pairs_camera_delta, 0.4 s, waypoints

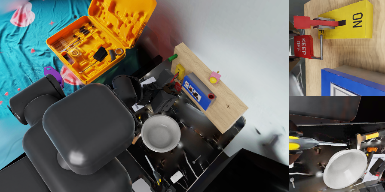R 60 332 934, 3 -20 98, 75 -64 -16, 23. L 147 -27 1176, 69 -13 71, 55 72 -41, 37. Camera 1086, 0 -45 -89

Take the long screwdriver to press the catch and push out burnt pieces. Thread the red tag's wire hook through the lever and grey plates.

R: position x=+0 y=+0 z=+0 grip=-23 | L: position x=-3 y=-3 z=+2 rotation rx=+0.3 ry=-0.3 rz=+0.7 grip=-37
